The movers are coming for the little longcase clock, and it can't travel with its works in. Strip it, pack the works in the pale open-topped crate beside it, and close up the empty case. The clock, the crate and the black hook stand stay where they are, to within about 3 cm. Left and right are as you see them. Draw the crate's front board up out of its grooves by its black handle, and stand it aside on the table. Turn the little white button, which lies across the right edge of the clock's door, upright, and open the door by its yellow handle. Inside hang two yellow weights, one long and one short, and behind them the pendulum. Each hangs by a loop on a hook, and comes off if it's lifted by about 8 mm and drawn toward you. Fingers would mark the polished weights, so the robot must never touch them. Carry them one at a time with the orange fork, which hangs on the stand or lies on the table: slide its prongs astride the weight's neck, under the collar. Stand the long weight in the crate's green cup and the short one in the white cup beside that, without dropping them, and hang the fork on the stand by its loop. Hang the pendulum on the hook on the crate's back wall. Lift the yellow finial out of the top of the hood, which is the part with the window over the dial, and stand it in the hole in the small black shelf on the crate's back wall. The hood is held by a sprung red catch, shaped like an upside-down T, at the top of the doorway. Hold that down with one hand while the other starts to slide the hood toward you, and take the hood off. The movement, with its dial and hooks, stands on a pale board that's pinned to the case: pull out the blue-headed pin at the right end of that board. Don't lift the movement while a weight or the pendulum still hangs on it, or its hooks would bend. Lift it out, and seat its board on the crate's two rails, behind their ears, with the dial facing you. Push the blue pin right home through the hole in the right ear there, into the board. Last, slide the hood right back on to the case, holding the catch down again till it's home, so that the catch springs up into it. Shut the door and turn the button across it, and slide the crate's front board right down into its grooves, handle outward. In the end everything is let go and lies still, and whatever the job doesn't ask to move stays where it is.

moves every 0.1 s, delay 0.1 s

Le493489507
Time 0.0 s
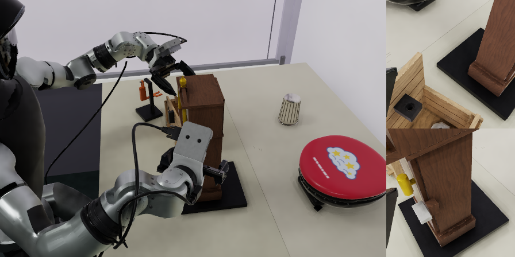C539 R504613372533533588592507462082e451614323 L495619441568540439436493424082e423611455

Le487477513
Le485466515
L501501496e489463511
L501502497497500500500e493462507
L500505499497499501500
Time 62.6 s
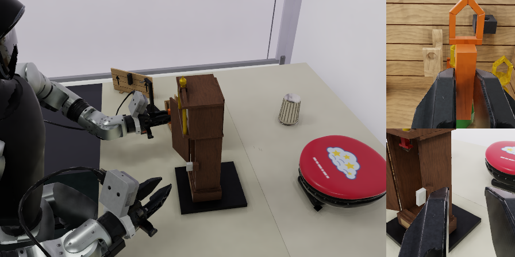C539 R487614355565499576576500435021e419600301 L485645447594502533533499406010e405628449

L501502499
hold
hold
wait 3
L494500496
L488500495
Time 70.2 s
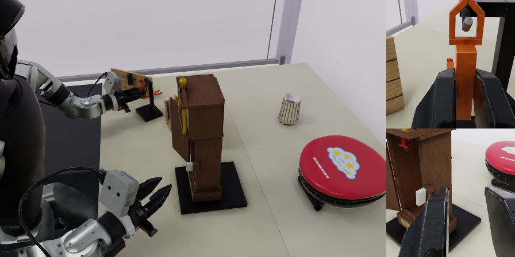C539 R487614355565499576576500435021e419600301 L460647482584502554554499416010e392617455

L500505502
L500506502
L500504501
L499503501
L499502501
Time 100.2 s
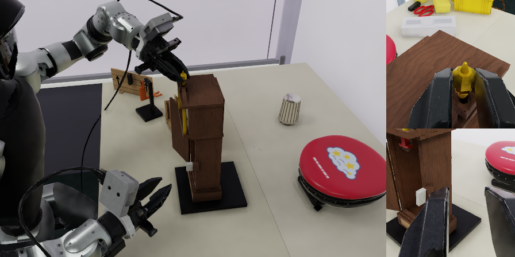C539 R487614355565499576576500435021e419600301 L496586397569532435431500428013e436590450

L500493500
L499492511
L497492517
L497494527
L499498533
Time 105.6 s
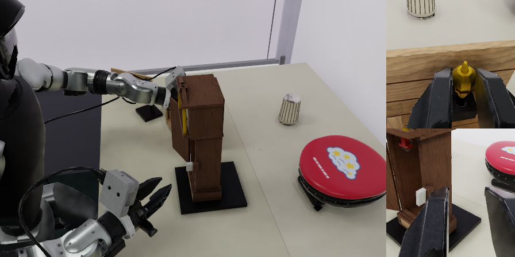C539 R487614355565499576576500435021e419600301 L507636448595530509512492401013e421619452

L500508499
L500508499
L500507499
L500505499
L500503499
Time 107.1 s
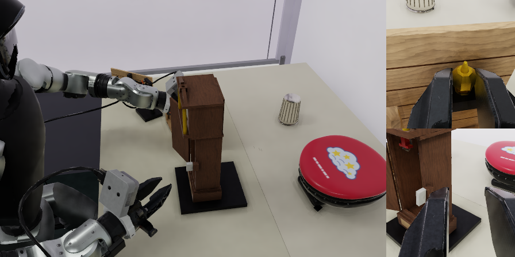C539 R487614355566499575575500434021e420602302 L507640447595530509511492401017e420620452

R498491530504514495500 L497493500
R498491536505517495500 L494486499
R497494540505518495500 L489479499
R497498541504519495500 L486477500
R499502541502519495500 L482477500
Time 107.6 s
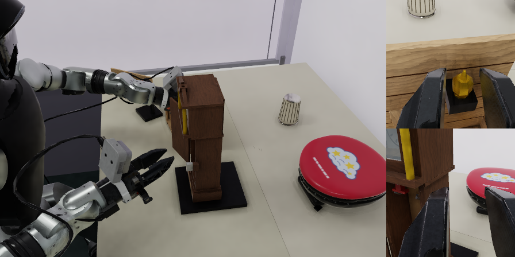C539 R488607370582484555556502417021e427613307 L504634448595530509511493401021e418617454

R501503542500519495500 L480477498
R500506528498513497500 L486483498
R500505523497511497500 L485485492499504495500
R502504521498512496500 L481487488500506490500
R501499519500507496500 L475484482502509484500
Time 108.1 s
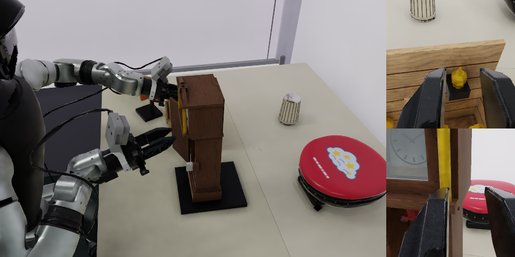C539 R489607384591478536537502407021e439628322 L496630446596528506509492401021e410615457

R500501509498504498500 L475479476503511479500
R499500502 L474479473503512478500
R497498503 L474479472503512478500
R497498504 L475480471503512478500
R497497504 L477482470503512478500
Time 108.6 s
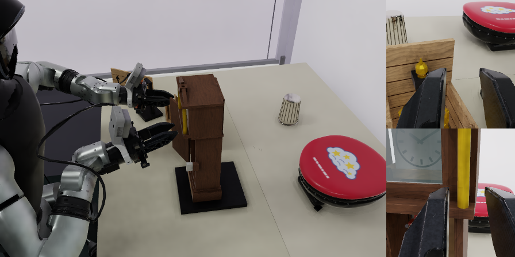C539 R490608385592478532533500406021e442630328 L484625437600501492492495400021e399618456

R497497504e504496499 L483487466502510483500
R497497503e504496499 L488493462501508487500
R497498504 L496498458500507491500
R497498503 L501499456500506493500
R497498503 L503502463500505496500
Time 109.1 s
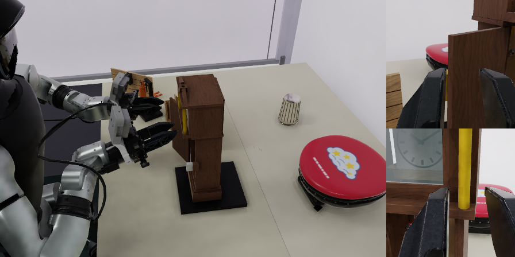C539 R490608385592477532533499406021e442629328 L481619421596479480479498402021e397625450

R497498503 L506506464500505498500
R497498503 L508506465500505497500
R497498503 L507506473500503498500
R497497503 L509507479
R498498503 L512506483501501501500
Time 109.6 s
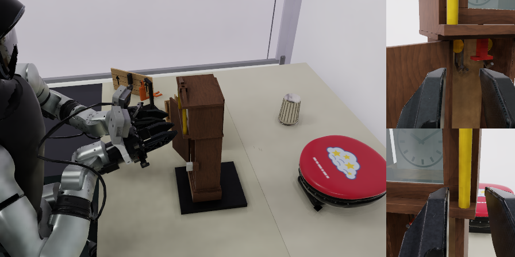C539 R490608386592478532533500406021e442629328 L484620409593473476475499403021e405632444

R498498503 L514504484500501500500
R497498503 L512506487
R497497503 L507505490
R497497503 L506504492
R497497503 L505503492
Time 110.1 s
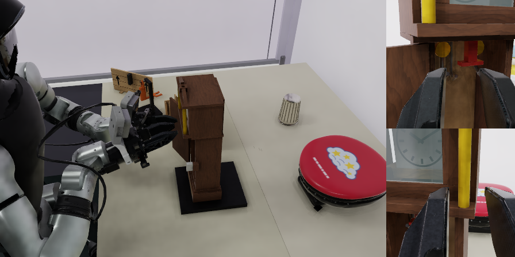C539 R490608386592478532533500406021e442629328 L490620404593472476474500403021e410635440

R497497503 L506503492
R497497503 L506503492500501500500
R497497503 L506503492
R498497502 L506502492
R499498501e503496499 L503501494
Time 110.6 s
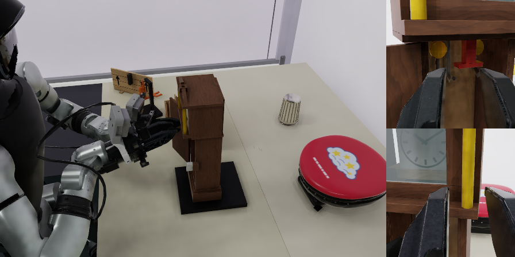C539 R490607386592477533534500406021e443629328 L493620403593472476475500403021e413635438

Re503496499 L500501495
L498502495
L498501495
L498501495
L498501496
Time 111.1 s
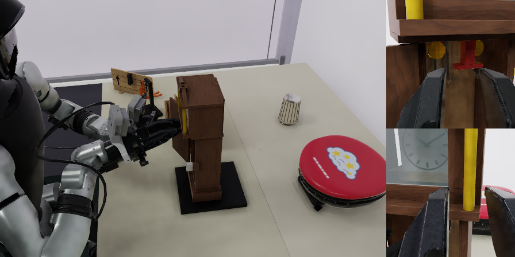C539 R489607386591477533534500406021e443629328 L493620402593472476475500403021e414635438

L498501496
L498501496
L498501496
L498501496
L499501496
L499500497
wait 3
R504499501 L504498498
R509497502 L510496496
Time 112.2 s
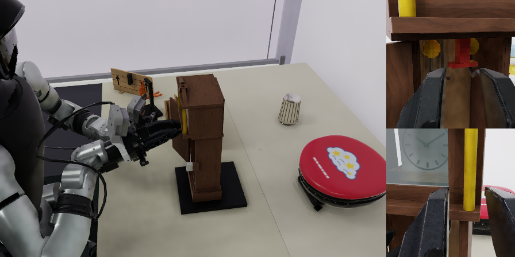C539 R490607386591477533534499406021e444628328 L493620401593471475474499403021e415635437

R512496502 L515495496
R513495502501501500500 L517498497
R513495502 L517498498
R512495502 L516498498
R509497501 L512499499
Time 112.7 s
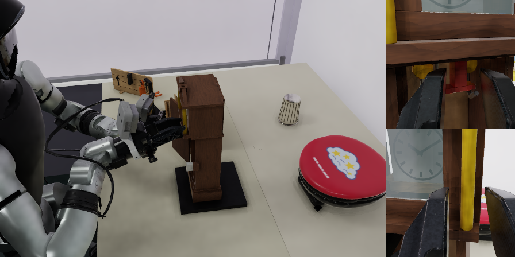C539 R495605387592477532533499405021e446627329 L499617399592471475473500404021e420635435

R505498500 L507501500
R502498500 L503501501
R500497500501500499479 L502503501499500500495
R500498500500500499479 L502506501499500500495
R500498501500500499487 L502509501
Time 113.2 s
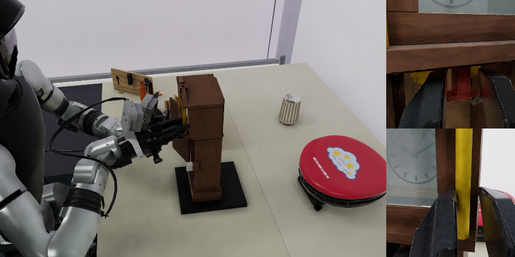C539 R496605387592477532532499405014e446627330 L501618399592470476474499403017e421635434

R500498501501500499487 L501512500
R500498501501500499487 L501510499
R500498500 L501510499
R500498501 L501511499
R500497501 L501511498
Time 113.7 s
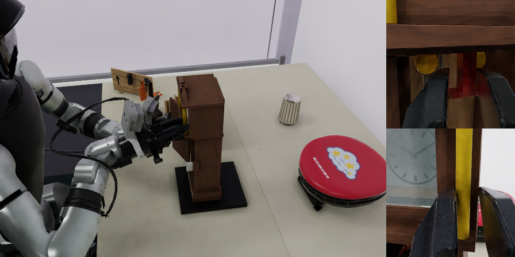C539 R496606387592477531532499405014e446627330 L501620400592469476474499403017e421635434

R500498500 L501509498
R499498501 L500507498
R499497501 L500507498
R500498501 L500506498
R500498500 L500506498
R500498500 L500506497
R499498501 L500506497
R499498501 L500506497
R500498500 L500506498
R500498500 L500506498
R500498501 L500506498
R499497501 L500506497
R500498500 L500506497
R500498500 L500505498
R499498501 L500506498
R499498501 L500506498
R499498501 L500505498
R500498500 L500505498
R500498501 L500505498
R499497501 L500505497
R500498500 L500505497
R500498500 L500505498
R499498501 L500505498
R500498500 L500505498
R500498500 L500505498
R497498500500500500509 L500505498
R495499499 L500505498
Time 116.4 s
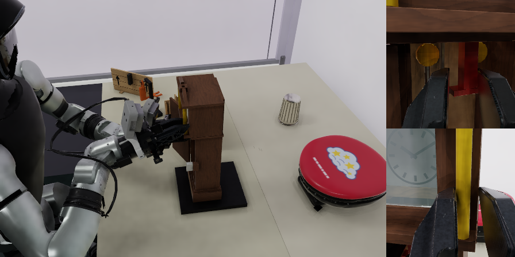C539 R496606387592477531532499405014e446627330 L501621400592469476475499403017e421636433

R495499499 L501504498
R496499500 L501504499
R498500500 L501504499
L500504499
R501499501 L500504499
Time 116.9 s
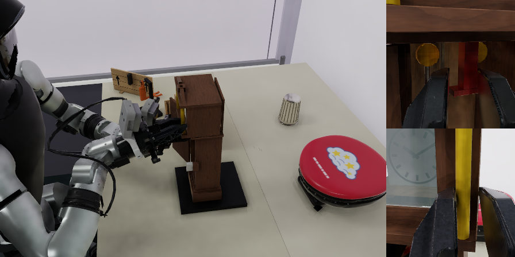C539 R495605387592477531532499405014e446627330 L501621400592469476475499403017e421636433

R503498501 L501504499
R503499501 L501504499
R502499501 L501504499
R501498501501499500490 L501505499
R500498501 L501504499
L501504499
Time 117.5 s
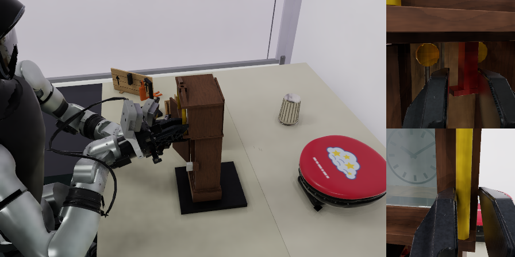C539 R496605387592477531532499405014e446627330 L501621400592469476474499403017e421636433

R500498501 L500504499
L500504499
L500504499
R500498501 L500504499
L500504499
R500498501 L501504499
L501504499
L500504499
L501504499
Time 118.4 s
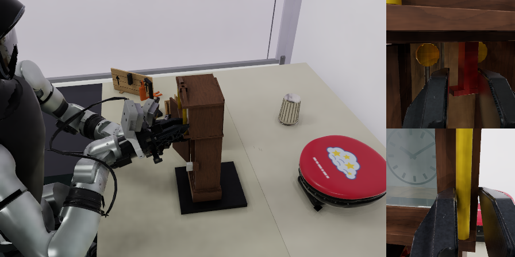C539 R496605387592477531532499405014e446627330 L501621400592469476474499403017e421636433

L500504499
L500504499
R499499501500500499514 L500504499
R499499501500500499507 L500504499
L501504499
R501502497 L501504499
R501503498 L501504499
R501503498 L501504499
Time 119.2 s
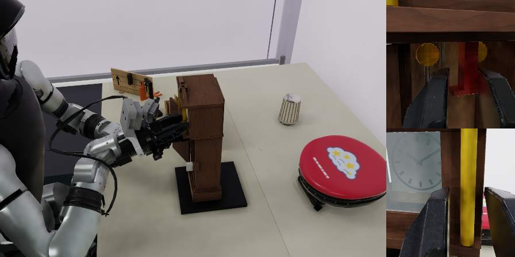C539 R496604388591475532533500406021e446627330 L501621400592469476474499403017e421636433

R501503498 L500504499
R498504497 L500504499
R495505496 L500504499
R495504496 L500504499
R497504497 L500504499
R499503498 L500504499
R500504497 L500504499
R500504498 L501504498
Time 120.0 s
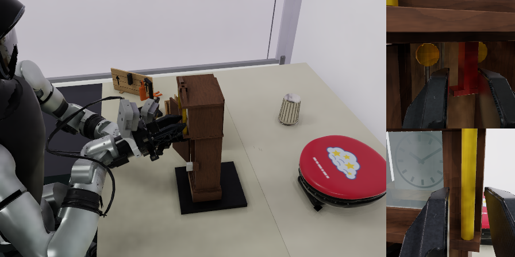C539 R494604387591475532533500406021e446627330 L501621400592469476474499403017e421636433

R500504498499501501489 L501504499
R500504498499501501489 L500504499
R500504498499501501494 L500504499
R500504498 L501504499
R500504498 L500504499
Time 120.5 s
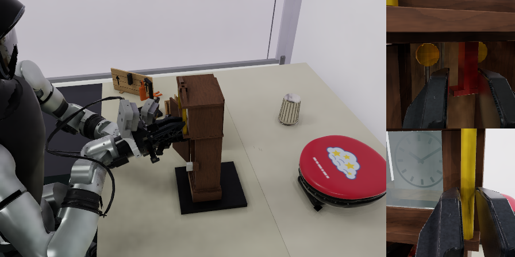C539 R494605387591475532533500406010e446627330 L501621400592469476474499403017e421636433

R500502498 L500504499
R502501499 L501504499
R504500501 L501504498
R505500501 L500504499
R506499501 L500504499
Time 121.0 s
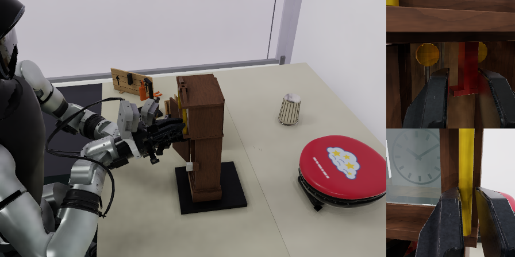C539 R495605387592476532532499405010e446627329 L501621400592469476474499403017e421636433

R505499501 L500504499
R504499500 L500504498
R502499500500500500490 L500504498
R502499500500500500490 L501504499
R502499500500500500492 L500504499
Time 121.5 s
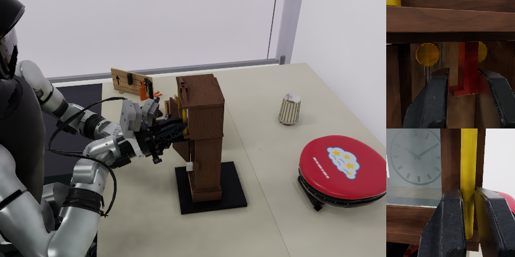C539 R495605387592476532533499405008e446627330 L501621400592469476474499403017e421636433

R502499499500500500492 L501504499
R502499499500500500492 L501504499
R502499499 L500504499
R502499500 L500504499
R502499499 L500504499
R502499499 L500504498
R502499499 L500504498
R502499500 L501504499
R502499499 L500504499
R502499499 L500504499
R499499499 L501504499
R496499499 L500504499
R496499499 L500504499
R494499499 L500504498
R493499499 L501504498
R494500499 L500504498
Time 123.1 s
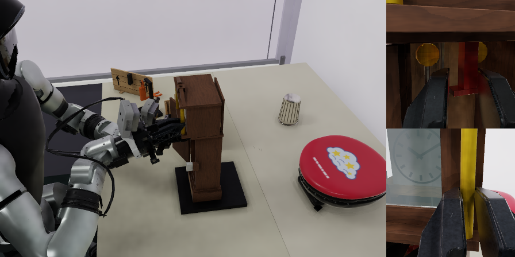C539 R494605387592477532533499406008e446627329 L501621400592469476474499403017e421636433

R494500499 L500504499
R493500499 L500504499
R494500499 L501504499
R494499499 L501504498
R493500499 L501504499
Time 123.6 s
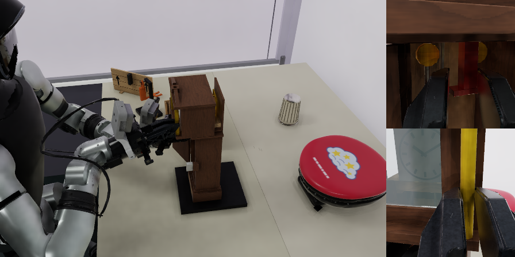C539 R491605387592476532533499406008e445628329 L501621400592469476474499403017e421636433

R494500499 L501504499
R496500500 L500504499
L500504499
L500504499
L500504498
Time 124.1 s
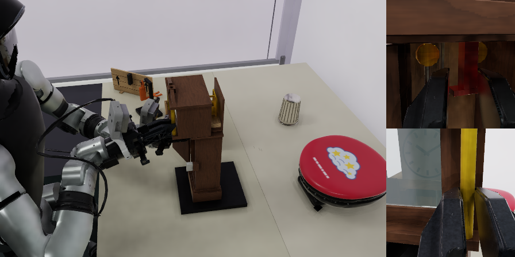C539 R490605387592476532533499406008e445628329 L501621400592469476474499403017e421636433

L501504498
L501504499
L501504499
L501504499
L500499499500499502500
L500493499500497502500
L498491499500497501500
L496489499
L488493501
L481499502
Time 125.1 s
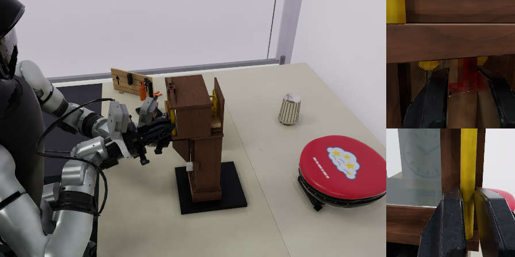C539 R490605387592476532533499406008e444628329 L500620400594472479478499402017e419635435

R494500499 L474502506499500500510
R488500498 L472497511500500499510
R484499498 L470494520500500500506
R484499497 L469494524500500501500
R488499498 L477492520
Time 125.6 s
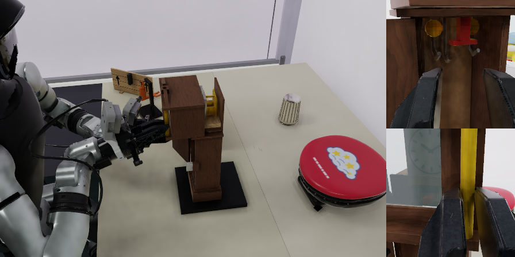C539 R485605386592477532533499406008e443628327 L487625405595479476476501403025e409634441

R493496495500496500492 L482489517498500499500
R496492492500493500492 L484489516498500499500
R499490487501491500492 L488491514
R499489485502491500492 L495490507498499498500
R502489476503492499492e483470461 L500490504498499497500
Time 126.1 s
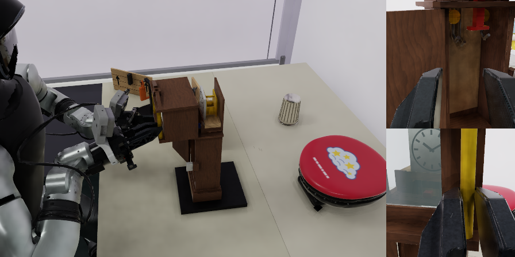C539 R483604381589478540540497409008e439623319 L481624409595482475475500403025e401631446

R504490470503493499492e476463459 L500492504498499497500
R506490464504494499492 L505490498499496499500
R507489463505494499492 L509486492499494501500
R508487460505494497492 L513482483500492504500
R509484460505495496492 L514482478500491506500
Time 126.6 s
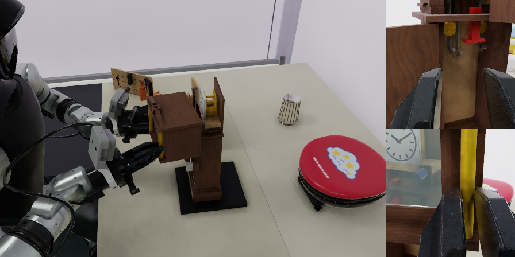C539 R485605366586482548549498413008e429607305 L483620406596483479479499402025e407632443

R512483459505498495492 L514484478501492507500
R514482458505501495492 L512488481501492507500
R514483462504503495492 L510491486502493506500
R514484465503504495492 L510491487501493505500
R513484469503503494492 L509492490501493504500
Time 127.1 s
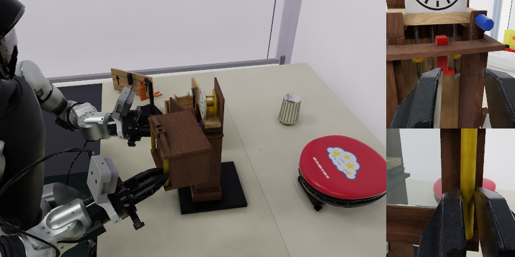C539 R489604350585481548549499413008e423592302 L489614396599492488488499401025e421635434

R512487471503503495492 L509493491500494504500
R510488476502503495492 L508495494500494504500
R509490481501503496492 L506494496500495503500
R508490484501502496492 L506494498500495502500
R507492485501502497492 L506494498500496501500
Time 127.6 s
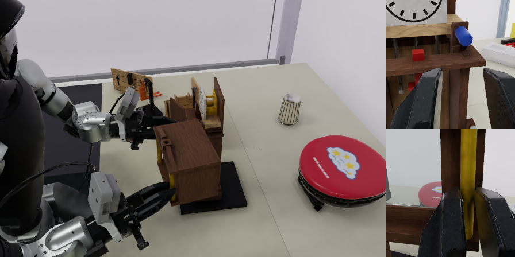C539 R492603341586478546547500412008e425587304 L491612391600498493493500400025e429634426

R506492487501502497492 L506494497499496501500
R506492488500502497492 L506493497499496501500
R506491488500502497492e508492505 L506493497499496501500
R506493488500502497492e508492505 L506493498499496501500
R505494489500503497492e504496503 L504495500499497500500
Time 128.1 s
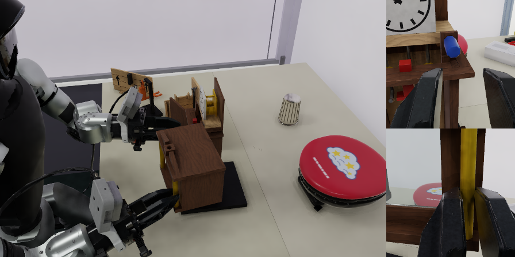C539 R493602339585478547548500412008e426585305 L493610388600501496496500400025e432633421

R504496488501504498492 L503496501
R503494495499502497492 L502497503
R503490497500501496492 L502496503
R503493496499501497492 L501495502
R503495495 L501495502
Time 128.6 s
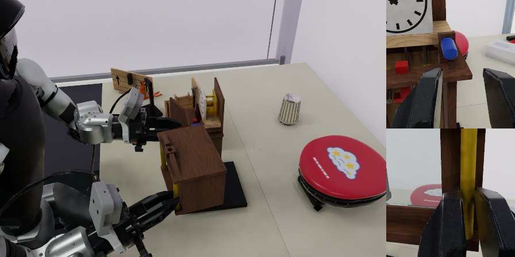C539 R493602337587477545546501411008e427584305 L493610388600501496496501400025e433633420

R503496496e498502499 L501495502
R503496496e497503498 L501495502
R502497497 L502495502
R503497497 L501497502
R503492497500501497492 L501498502
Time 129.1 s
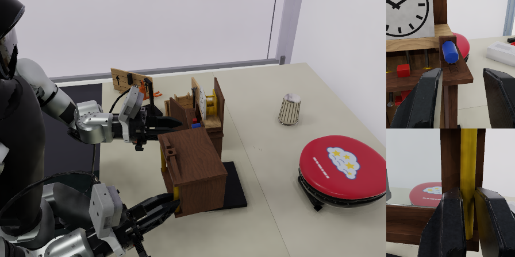C539 R493602337586478545546501411008e427584305 L493610388600500497497500400025e433632420

R503494496500502497492 L501498502
R503495496500502497492e499501499 L501499502
R502495497
R503495498
R503494498499501497492
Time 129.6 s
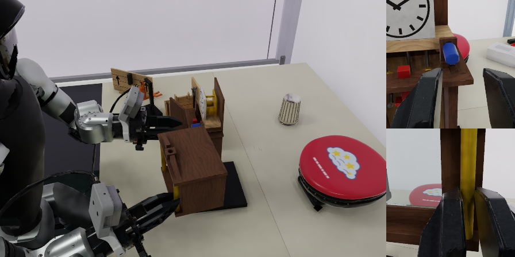C539 R493602337587477544546501411008e427584305 L493610388600500497497500400025e433632420

R503496496
R503496496
R503496496
R503496496
R502496496
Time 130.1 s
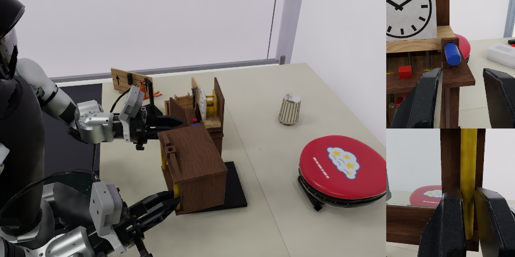C539 R493602337586477545546501411008e427584305 L494609389600500498498499400025e433632420

R502496496
R502496496
R502496495
R502496496
R502496496
R503496496
R503496496
R503495496
R503495496
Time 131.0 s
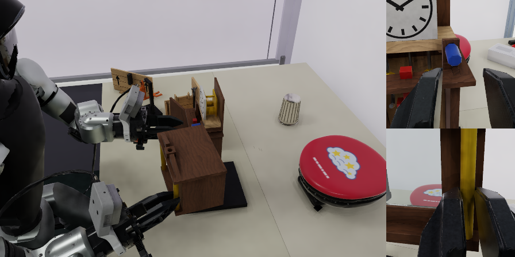C539 R493602337586477545546501411008e427584305 L494609389600500498498500400025e434632420

R503495496 L505500500500497502500
R503495496 L510500502499495503500
R503495496 L514502502499494504500
R503495496 L515504503500493504500
R503495496 L516503503500493504500
R503495496 L516501504500493504500
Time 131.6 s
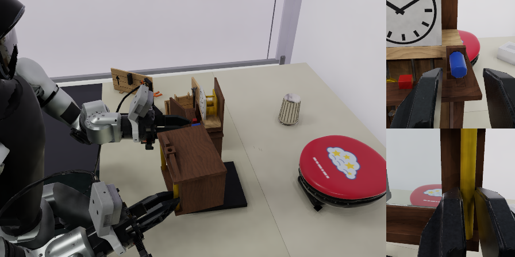C539 R493602337586477545546500411008e427584305 L499610389600504506506499400025e436630417

R502496496 L510501504500495502500
R502497497e504497503 L504501502
R502497497 L501500500500499500475
R502495497 L500500499500500500475
R502493497 L500500499500500500487
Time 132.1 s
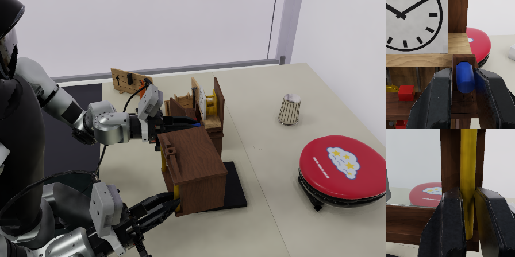C539 R493602337587477545546500411008e428583306 L502610390599507510511499401009e438629415

R502496497 L500500500500500500492
R502498496 L500500500500500500492
R502498497 L499500499500500500492
R502497497 L494500499
R502497498 L488500498
